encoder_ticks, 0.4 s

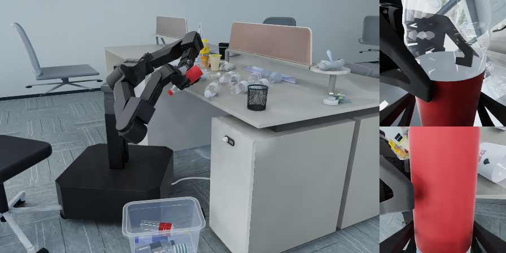R joints -42 57 5 -131 -118 -28 69, 325 -186 821, 33 85 -42, 64 -52 -56, 58. L joints -67 -167 73 114 -15 1 -31, 362 -179 854, 36 -93 -1, 55 22 -80, 79. Camera 524 -1827 1184, -10 93 -34, 99 11 0
1571,2697,2104,560,703,1725,2837,58,1287,146,2876,3341,1872,2058,1695,79

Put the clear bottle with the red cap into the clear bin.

1583,2708,2093,577,707,1751,2846,47,1296,197,2870,3394,1864,2057,1699,83
